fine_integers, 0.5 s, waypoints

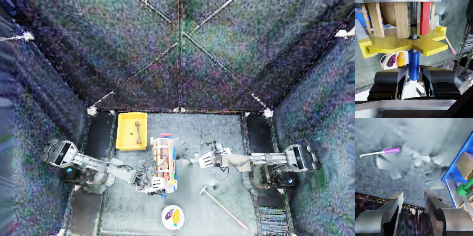R 54 -154 240, 33 11 -94, -35 94 -1, 30. L -113 71 214, -14 -52 -84, 5 -85 52, 17. Camera -225 -6 1236, 45 2 -89, 2 -100 -1
5448,-15394,24044,-4993,27442,721,2973,-11257,7103,21411,25844,160,-2012,1689

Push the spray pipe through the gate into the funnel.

5437,-15308,24017,-4976,27447,728,3030,-9966,7191,21338,25819,218,-1977,0
